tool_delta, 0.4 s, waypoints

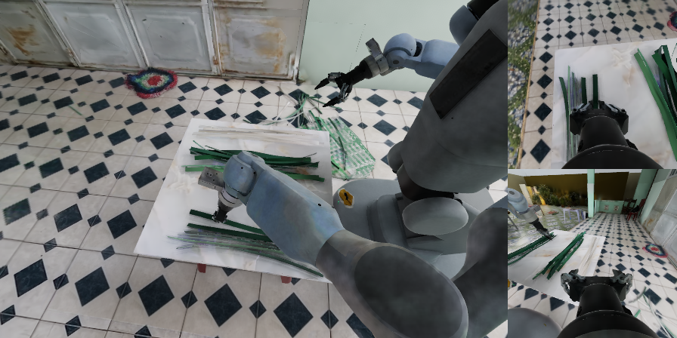R 245 581 768, -81 57 -11, -14 -1 99, 103. L -117 710 333, -33 94 9, 26 0 97, 18. Camera 722, 0 80 60, 100 0 0

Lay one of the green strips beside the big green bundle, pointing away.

L501498500500500500482
